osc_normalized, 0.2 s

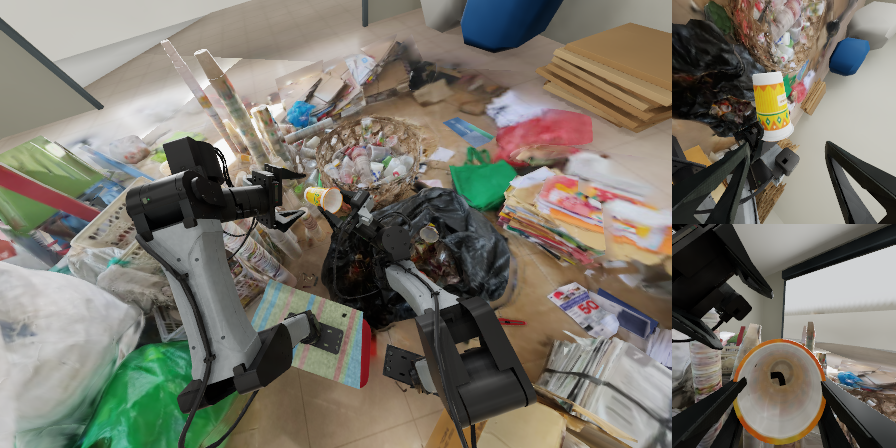R 311 154 575, 28 89 36, 95 -32 6, 61. L 271 201 639, 68 -44 -58, 65 -1 76, 81. Camera 56 0 966, 43 26 -87, 29 -95 -14

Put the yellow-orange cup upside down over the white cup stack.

[-0.008, -0.044, 0.088, 0.070, 0.002, -0.016, -0.10, -0.003, 0.000, 0.002, 0.000, -0.006, 0.003, -0.64]
